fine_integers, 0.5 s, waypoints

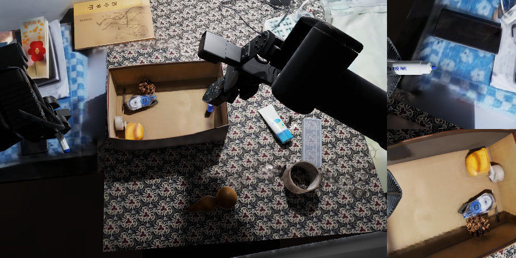R 461 12 158, 6 47 -88, 97 -22 -5, 0. L 389 363 187, 15 19 -97, 41 -91 -12, 15. Camera 156 72 842, 31 -2 -95, -7 -100 0
46094,1230,15823,-21623,-17012,-4939,0,38907,36298,18723,-29059,-6051,-2778,1518

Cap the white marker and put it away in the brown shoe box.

47061,1232,14593,-22170,-19571,-3019,1982,38911,36298,18733,-29059,-6044,-2792,0
